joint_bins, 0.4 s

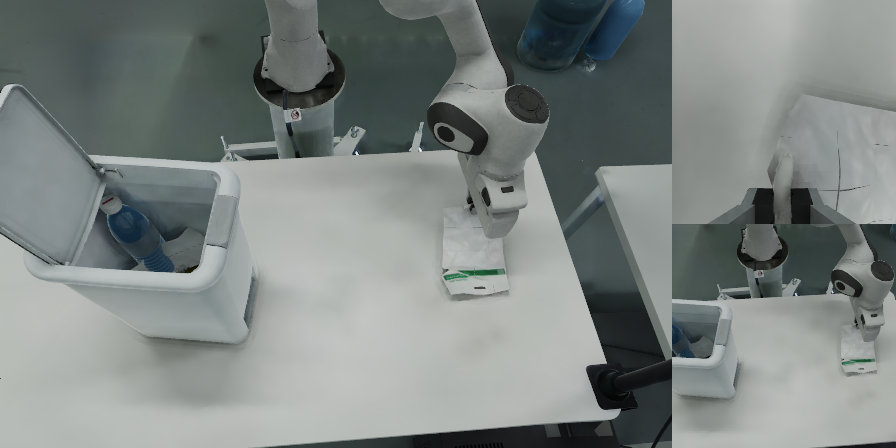R joints 7 32 24 -120 -24 148 3, 487 306 76, 0 -1 -100, 100 1 0, 9. Camera 915 -42 859, -47 8 -88, 15 99 1

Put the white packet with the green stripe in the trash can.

92 78 150 112 166 100 83 0
